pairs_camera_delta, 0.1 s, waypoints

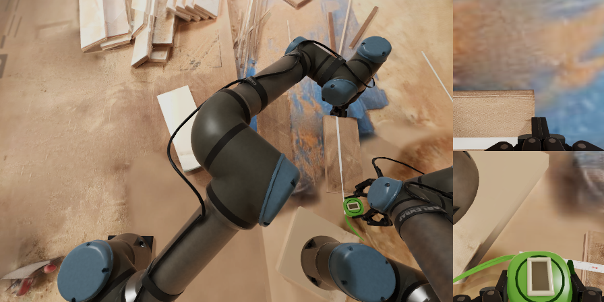R 415 184 721, -42 40 81, -8 -91 41, 58. L 414 -149 851, 9 36 93, 11 -93 35, 1. Camera 761, 0 -36 -93

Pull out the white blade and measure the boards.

R: position x=+2 y=+1 z=+2 rotation rx=-0.1 ry=-0.5 rz=-0.4 grip=-40 | L: position x=+3 y=+3 z=+1 rotation rx=-0.1 ry=+0.1 rz=+0.1 grip=-1
